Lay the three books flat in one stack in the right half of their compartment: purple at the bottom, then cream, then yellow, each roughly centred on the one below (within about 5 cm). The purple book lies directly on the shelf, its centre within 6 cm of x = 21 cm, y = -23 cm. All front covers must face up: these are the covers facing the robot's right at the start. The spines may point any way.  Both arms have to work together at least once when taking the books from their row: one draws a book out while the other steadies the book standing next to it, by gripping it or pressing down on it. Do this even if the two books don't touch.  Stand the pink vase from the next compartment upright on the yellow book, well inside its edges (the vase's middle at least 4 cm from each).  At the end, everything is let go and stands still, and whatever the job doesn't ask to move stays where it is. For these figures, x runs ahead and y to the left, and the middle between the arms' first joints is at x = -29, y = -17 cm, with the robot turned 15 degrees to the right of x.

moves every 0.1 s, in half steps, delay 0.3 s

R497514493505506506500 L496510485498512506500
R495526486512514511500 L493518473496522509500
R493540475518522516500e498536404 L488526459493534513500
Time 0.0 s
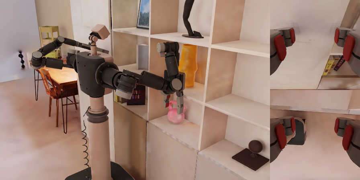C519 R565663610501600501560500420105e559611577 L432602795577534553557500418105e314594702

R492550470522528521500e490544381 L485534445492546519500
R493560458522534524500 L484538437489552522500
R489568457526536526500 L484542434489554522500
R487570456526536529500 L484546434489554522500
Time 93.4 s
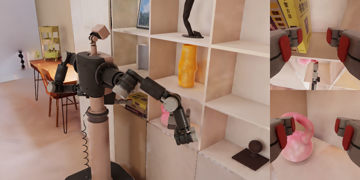C519 R585684650520500598598503480106e556626558 L496678710594514530514401501068e349663714

hold
hold
hold
hold
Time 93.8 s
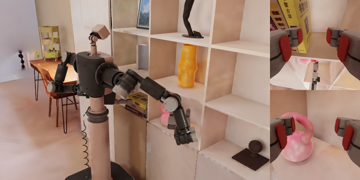C519 R585684650520500598598503480106e556626558 L496678710594514530514401501067e349663714

hold
hold
hold
hold
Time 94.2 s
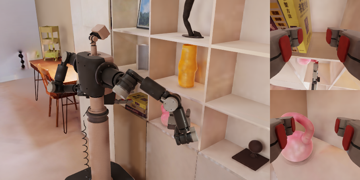C519 R585684650520500598598503480106e556626558 L496678710594514530514401501067e349663714

hold
hold
hold
hold
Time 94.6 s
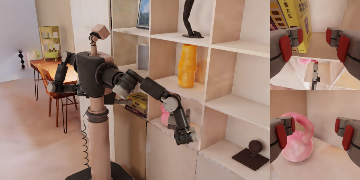C519 R585684650520500598598503480106e556626558 L496678710594514530514401501067e349663714

hold
hold
hold
hold
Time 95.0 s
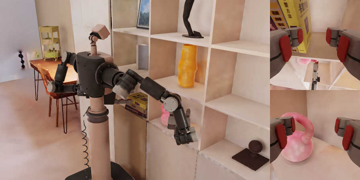C519 R585684650520500598598503480106e556626558 L496678710594514530514401501068e349663714

hold
R482500514500492500500 L479500512508498503505
R465500531500484500500 L457498526514498505500
R461498543500484500500 L437500536519498508507
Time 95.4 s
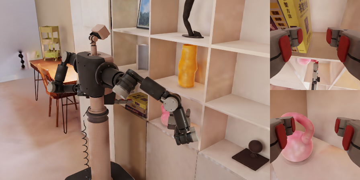C519 R585684650520500598598503480106e557626558 L496678710594514530514401501068e348663714

R462496546500484500500 L426502545523498512509
R478496544500490500500 L418502549527498514508
R497498542 L411502551528498516506
R497498538 L410502553528498516509
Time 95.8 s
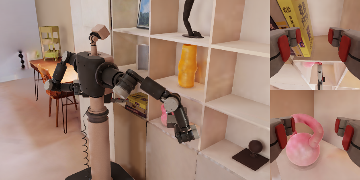C519 R578683657511500599599504489106e557626562 L486678717593515533519402490078e341659718

R492498531 L408500555528498516507
R487498528501500498488 L408500555529498514508
R484498528501500498488 L410502553528498513507
R481500526500500500494 L418502545525498513508e458434527
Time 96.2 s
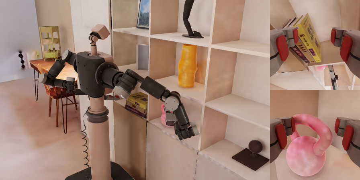C519 R576683665508500600600503492106e557625566 L467677729591517539530409470091e328650726

R479498522500500500488 L427502539522498514505e464438519
R482498514500500503496 L439502537519498511505
R486500509502500501490 L449500530517500507500
R494500505500500500510 L474500516508500503500
